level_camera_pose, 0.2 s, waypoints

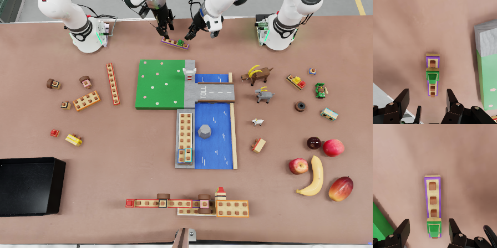R -106 959 853, 23 97 -10, 36 1 93, 62. L -3 929 823, -47 87 18, -34 1 -94, 60. Camera 1047, -2 94 33, 100 2 0
R473740463523597490536501593062 L499732456453587518466501406060

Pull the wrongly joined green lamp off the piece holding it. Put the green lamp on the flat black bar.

R477746463524597491535500594062 L496738456453587518465500406059
